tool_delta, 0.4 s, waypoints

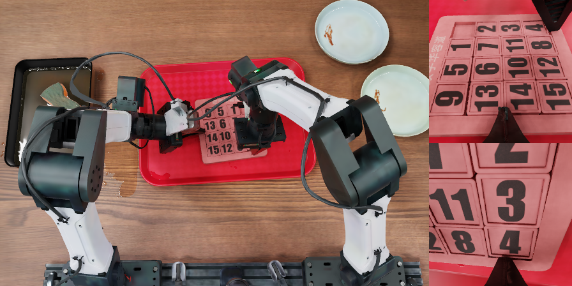R 80 890 264, -5 96 -27, 99 9 12, 0. L -46 891 307, 85 52 10, 11 0 -99, 0. Camera 918, -1 95 30, 100 1 0

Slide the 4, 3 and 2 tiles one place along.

R524501491496515499500 L483502501501493497500
